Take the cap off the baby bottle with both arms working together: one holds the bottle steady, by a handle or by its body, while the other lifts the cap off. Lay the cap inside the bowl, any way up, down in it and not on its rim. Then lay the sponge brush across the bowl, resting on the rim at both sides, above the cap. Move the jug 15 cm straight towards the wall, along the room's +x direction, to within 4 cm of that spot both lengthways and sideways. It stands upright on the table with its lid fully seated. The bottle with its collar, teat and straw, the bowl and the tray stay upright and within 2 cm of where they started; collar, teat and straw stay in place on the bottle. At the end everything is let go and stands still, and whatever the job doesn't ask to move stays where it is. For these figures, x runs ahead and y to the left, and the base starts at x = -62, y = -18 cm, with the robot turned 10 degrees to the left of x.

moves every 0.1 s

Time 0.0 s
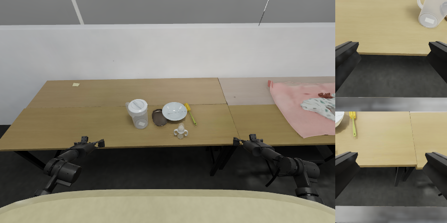C548 R608697373500567574600500501077e611640238 L401700369499569572600497504080e398640236 E500548

L506502501500502500500e499500500
R503504497 L526505503502508501500e498500501
R503504497 L550511502503515502500e495500501
R501503498 L571518497503521503500e492500502
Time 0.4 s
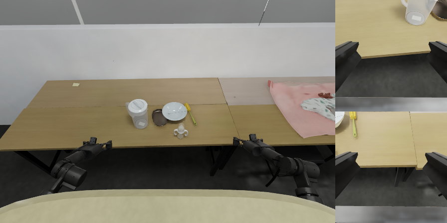C548 R608696373500567574600500501077e611640238 L416704370509567574599500488080e397640237 E500548

R501503498 L588524486504526503500e491500503
R502503498 L603529470505531502500e490500502
R501502499 L608533451504534501500e489499502
L607534431504535499500e490499502
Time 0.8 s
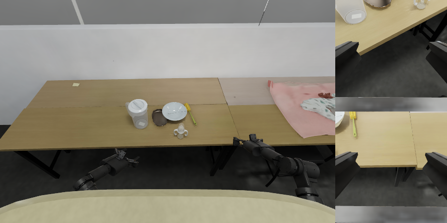C548 R608697373500567574600500501077e611640238 L460718354541563566583505444080e392640238 E500548

L599534412503535498500e490499501
L588531397502535497500e491499501
L570528390500532496500e492499501
L552523393499528496500e493499500
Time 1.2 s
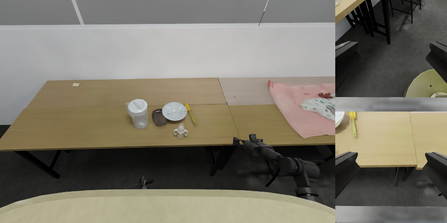C548 R608697373500567574600500501077e611640238 L492730316568561542550503414080e389640238 E500548

L535516406499524496500e495499500
L520510429499517496500e495499501
L511504458500510498500e498500500
L504500486499503499500e499500500
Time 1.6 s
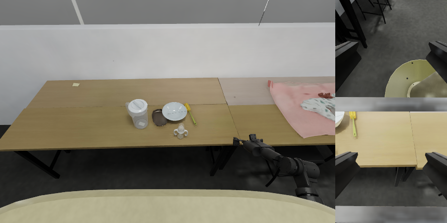C548 R608697373500567574600500501077e611640238 L502737283579558521525500403080e387639238 E500548

L503498498
L502498500
L502498501
L502498501
L502498501
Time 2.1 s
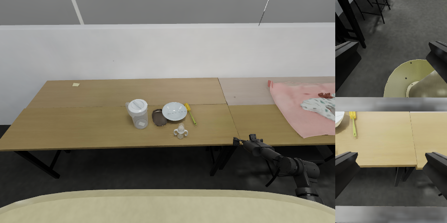C548 R608697373500567574600500501077e611640238 L502737283579558520525500403080e387639238 E500548

hold
R495500499500499500500e501500500
R481502496499495499500e503499498
R463505489498489497500e507499496
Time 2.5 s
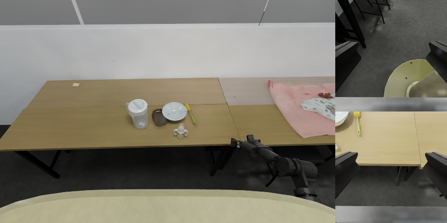C548 R602697372496568573600499506077e612640237 L502737283579558520525500403080e387639238 E500548

R448508481498484496500e510498493
R435512471497481496500e513497491
R426515459496478496500e515496490
R421516446496476496500e517495489
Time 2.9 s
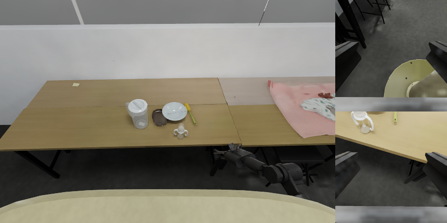C548 R573702357479572567593494536077e618638234 L502737283579558520525500403080e387639238 E500548

R422518433496475497500e519494488
R427518422495474497500e520493488
R434517414494474497500e520492490
R445513411494475498500e519492491
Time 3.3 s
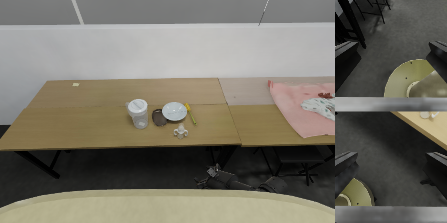C548 R543709323460577549572494569077e626635229 L502737283579558520525500403080e387639238 E500548

R455511410494478499500e519492491
R465508416495481499500e517492493
R475505428496484500500e514493495
R485503447496489500500e510495496
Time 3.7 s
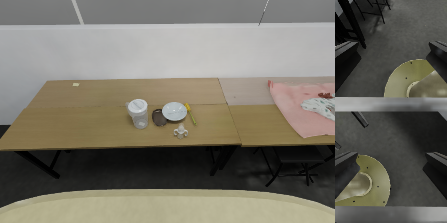C548 R529713289450581531551499586077e633632226 L502737283579558520525500403080e387639238 E500548

R492501468497493500500e505497498
R497500489e502499499
hold
hold
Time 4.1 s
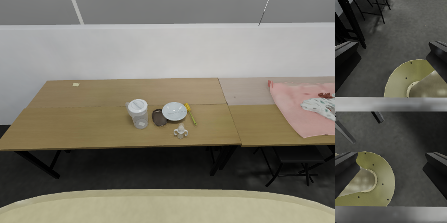C548 R528713283448581527547500588077e634632226 L502737283579558520525500403080e387639238 E500548

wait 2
B505500499
B510500499
B515500499
B518500499
B519500499
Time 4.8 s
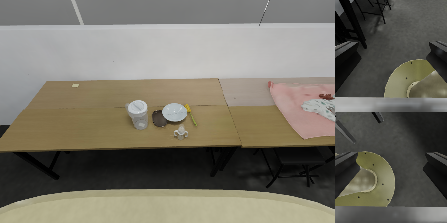C549 R518709280449581528549500587077e623628221 L492733280579558519523500403080e376635237 E500548

B519500499
B519500498
B519500498
B519500498
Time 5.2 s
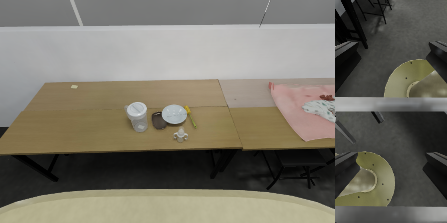C548 R523711283448581527547500588077e629630226 L497735282579558520525500403080e382638238 E500548

B519500498
B519500499
B520500499
B520500499
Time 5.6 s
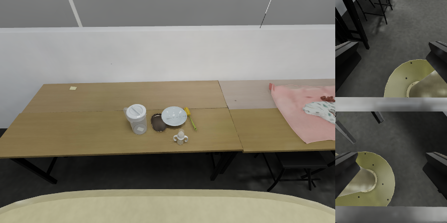C548 R524712286448581527546500589077e631631230 L498736285579558521526500403080e383639239 E500548

B520500498
B519500498
B519500498
B519500499
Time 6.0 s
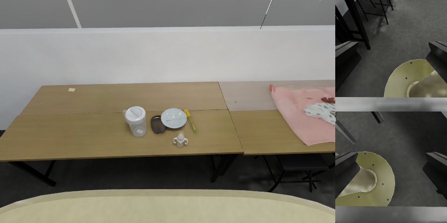C548 R524712284448581528547500588077e630631226 L498736283579558520524500403080e383638239 E500548

B519500499
B519500499
B519500498
B519500498
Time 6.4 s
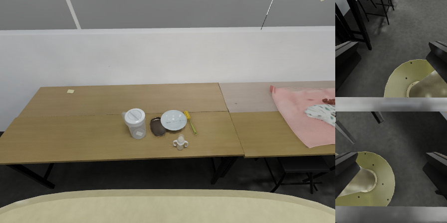C548 R526714287448581528548500588077e631633229 L500738286579558520524500403080e385641242 E500548

B519500498
B519500498
B519500499
B519500499
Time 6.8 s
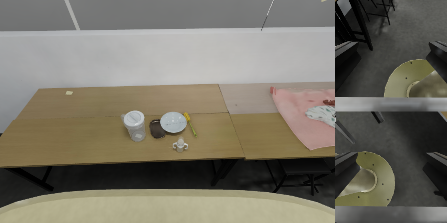C548 R527713289448581528548500588077e633632231 L501737288579558520524500403080e386640244 E500548

B519500499
B519500498
B519500498
B519500498
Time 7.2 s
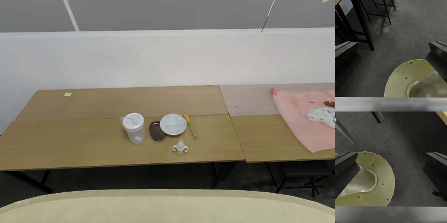C549 R525713283448581527546500589077e632632227 L499736282579558521526500403080e385639236 E500548

B520500498
B520499498
B520499499
B519499499
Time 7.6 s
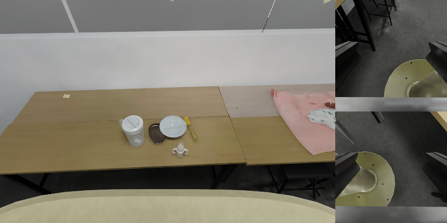C549 R522712283448581528548500588077e628631225 L496735283579558519524500403080e381638239 E500548

B519499499
B519499498
B519499498
B519499498
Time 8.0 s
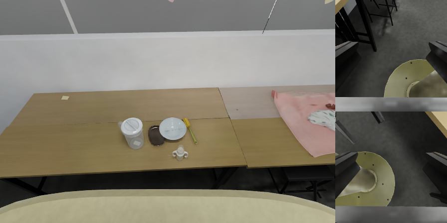C548 R525713282448581528548500588077e630632224 L499737282579558520524500403080e383640238 E500548

B519499499
B519499499
B519499499
B519499498
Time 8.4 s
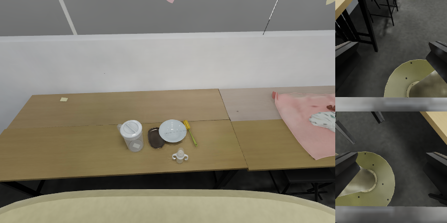C548 R520713284448581528548500588077e626632226 L494737283579558520524500403080e379639239 E500548

B519499498
B519499498
B519499498
B519499499
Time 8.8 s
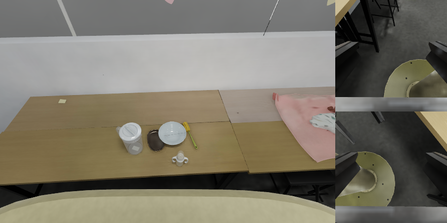C548 R522711284449581528548500588077e628630225 L496734283579558519523500403080e381637240 E500548

B520499499
B520499498
B520499498
B519499498
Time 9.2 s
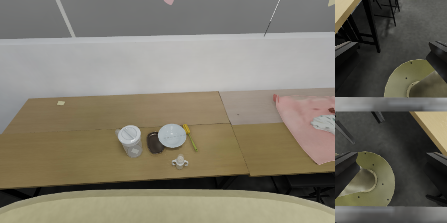C548 R525712284449581528548500588077e630631226 L499736284579558519524500403080e383639240 E500548

B519499499
B519499499
B519499498
B519499498
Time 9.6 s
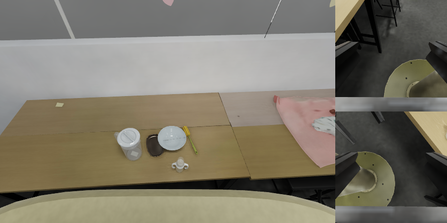C548 R520708286449581528549500587077e625627227 L494731286579558519523500403080e378634243 E500548

B519499498
B519499498
B519499499
B519499499
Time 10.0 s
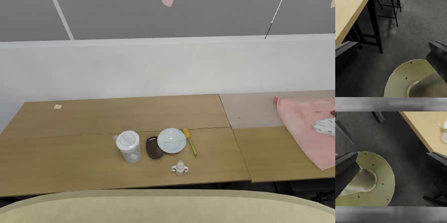C548 R524715282448581527546500589077e631634226 L498739281579558521526500403080e384642235 E500548

B519499499
B519499498
B519499498
B520499498
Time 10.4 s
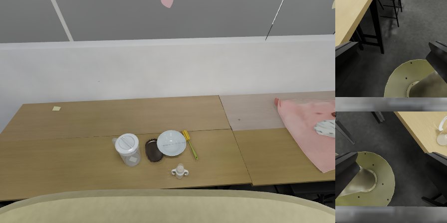C549 R525713285449581528548500588077e631632227 L499737285579558519524500403080e384640241 E500548

B520499499
B520498499
B519498498
B519499498
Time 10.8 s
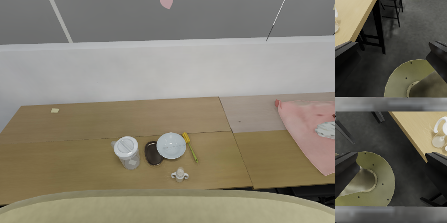C549 R523713284449581528548500588077e629632225 L497736283579558519524500403080e382639239 E500548

B519499498
B519499498
B519499499
B519499499
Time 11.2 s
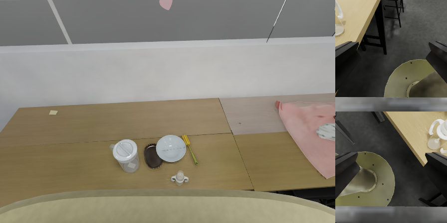C548 R525711283448581528548500588077e631630225 L499735282579558519524500403080e384637239 E500548

B519499499
B519499498
B519499498
B519499498
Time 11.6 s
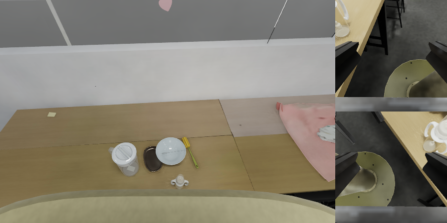C549 R521713283449581528548500587077e626632224 L495737283579558519523500403080e379639240 E500548

B520499498
B520499499
B520499499
B519499498
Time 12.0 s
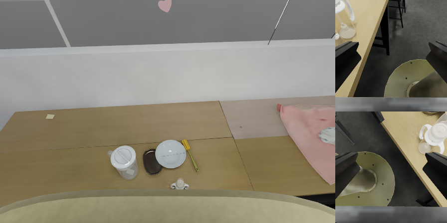C548 R522711286448581528548500588077e628630228 L496735286579558519524500403080e381638242 E500548

B519499498
B519499498
B519499499
B519499499
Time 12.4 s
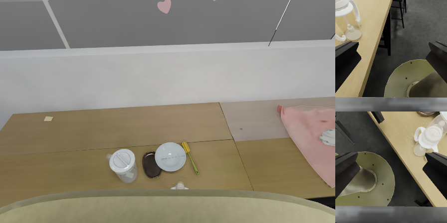C548 R522712285448581527547500588077e629631228 L496736284579558520525500403080e382639239 E500548

B519499498
B519499498
B519499498
B519499498
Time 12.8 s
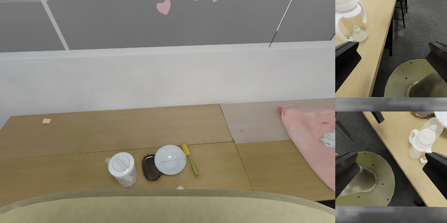C549 R525708284448581527547500588077e631627227 L499732283579558520525500403080e384635238 E500548

B519499499
B520499499
B520498499
B520498498
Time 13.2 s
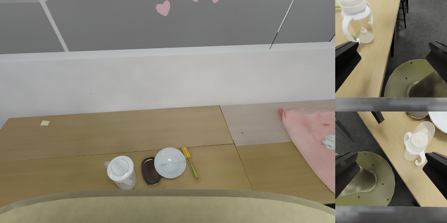C549 R524713283448581528548500588077e629632225 L498736283579558519524500403080e383639239 E500548

B519499498
B519499498
B519499498
B519499499
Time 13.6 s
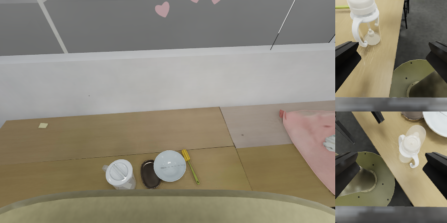C548 R523710283449581528549500587077e628629223 L497734282579558519523500403080e382637239 E500548

B519499499
B519499499
B519499498
B519499498
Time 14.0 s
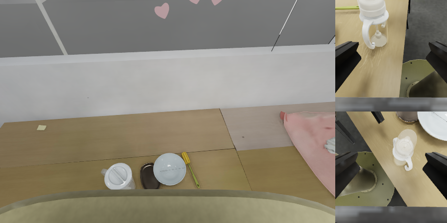C549 R526709284448581527547500588077e632628226 L500733283579558520525500403080e385636238 E500548

B519499498
B520499498
B520499499
B520499498
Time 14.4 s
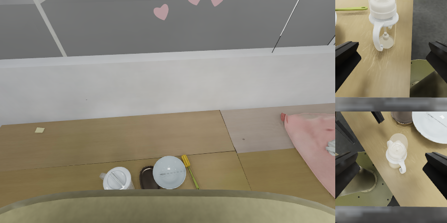C548 R526711284448581527547500588077e632630226 L500735283579558520525500403080e385638238 E500548

B519499498
B519499498
B519499499
B514499499
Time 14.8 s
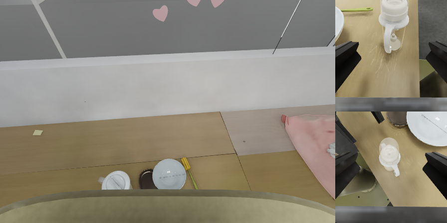C549 R523712284448581528548500588077e629631225 L497736283579558520524500403080e382638239 E500548

B509499499
B505499500
hold
hold
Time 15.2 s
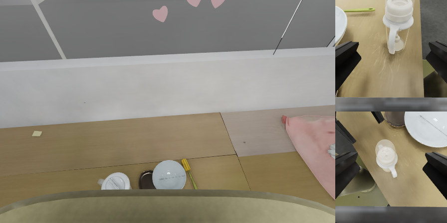C549 R523713282449581528548500588077e628632223 L497737282579558519524500403080e382640238 E500548

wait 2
R498504499500500500490 L505502500
R496507498501500500490 L511504501
R495508498501500500492 L513505501
R495508499 L513505501
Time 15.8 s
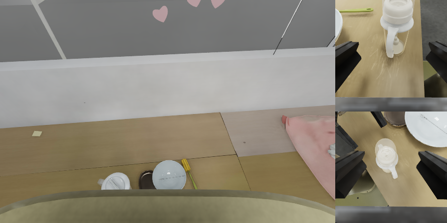C549 R522715282449581529549500587065e627633223 L500739282579558519524500403080e386641239 E500548

R495508499 L513505500
R495508498 L514505500
R495508498 L514505500
R495506499 L512504501
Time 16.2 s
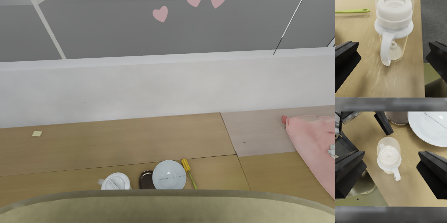C549 R520719282449581529549500587065e624634222 L507741282579558519524500403080e394642239 E500548

R496506501 L510504502
R496507502 L509505502e517501498
R496506502 L509506502e518501498
R496505502 L508506502
